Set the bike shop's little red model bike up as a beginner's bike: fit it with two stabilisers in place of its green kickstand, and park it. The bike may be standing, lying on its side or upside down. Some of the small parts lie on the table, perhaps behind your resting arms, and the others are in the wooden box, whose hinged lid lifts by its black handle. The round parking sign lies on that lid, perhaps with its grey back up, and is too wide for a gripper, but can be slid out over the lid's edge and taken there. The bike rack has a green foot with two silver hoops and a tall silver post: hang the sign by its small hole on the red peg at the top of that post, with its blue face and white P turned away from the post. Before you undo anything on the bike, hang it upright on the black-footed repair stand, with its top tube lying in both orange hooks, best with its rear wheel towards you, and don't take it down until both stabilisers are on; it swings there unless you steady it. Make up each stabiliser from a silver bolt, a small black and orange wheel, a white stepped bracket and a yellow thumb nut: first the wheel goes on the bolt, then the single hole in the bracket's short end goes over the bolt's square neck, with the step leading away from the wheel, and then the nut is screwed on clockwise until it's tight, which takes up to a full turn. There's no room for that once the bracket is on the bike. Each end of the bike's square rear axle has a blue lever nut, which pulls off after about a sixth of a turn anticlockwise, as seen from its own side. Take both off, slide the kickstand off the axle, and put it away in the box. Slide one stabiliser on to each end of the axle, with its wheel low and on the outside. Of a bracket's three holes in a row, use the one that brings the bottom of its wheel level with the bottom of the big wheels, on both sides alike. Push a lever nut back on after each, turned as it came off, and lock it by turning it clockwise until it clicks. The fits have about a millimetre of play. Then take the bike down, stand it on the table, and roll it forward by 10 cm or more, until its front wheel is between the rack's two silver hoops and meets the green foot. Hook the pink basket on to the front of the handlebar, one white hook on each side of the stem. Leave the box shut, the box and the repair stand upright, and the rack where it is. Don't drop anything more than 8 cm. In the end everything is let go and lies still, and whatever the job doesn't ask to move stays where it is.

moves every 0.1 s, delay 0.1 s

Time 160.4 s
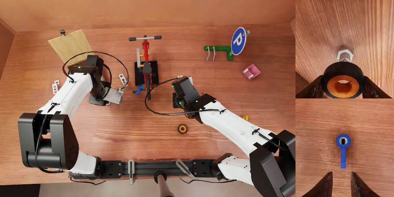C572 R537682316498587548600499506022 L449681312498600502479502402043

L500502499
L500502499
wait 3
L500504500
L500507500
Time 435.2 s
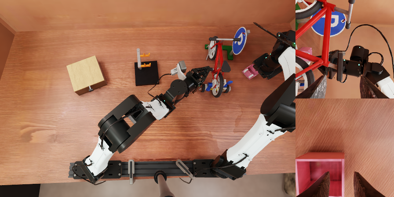C572 R634684346523596517553503415028 L561654334578498562497400500039

R501521499497499502500
R501521499497500502500
R502517499497500501500
R502509500
R502501501
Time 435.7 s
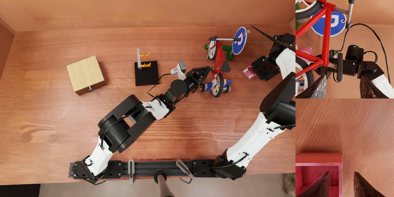C572 R634690345521597514553500415028 L561654334578498562497400500039

R502498502
R502498501
R501498501
R501498500
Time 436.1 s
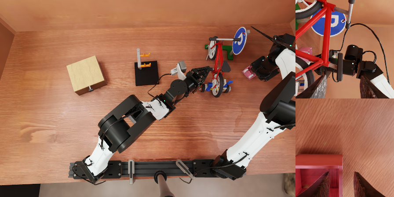C572 R634690346521597514553501416028 L561654334578498562497400500039

R501498501
R501498501
R501498501
R501498500
R501498500
R501498501500500500472 L497500502501493500500
R501498501500500500472 L494500504501487500500
R501498501501500500492 L487501510500480500500
R501498501 L484501511499477500500
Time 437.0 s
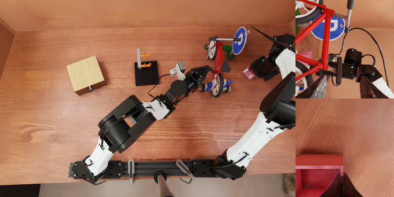C572 R634690346521597514553501416003 L560654336574497567497400499039

L483500515499476500500
L482499518499475500500
R502475505503500498498 L481499518500477500500
R504451508506500497498 L481497517500479499500
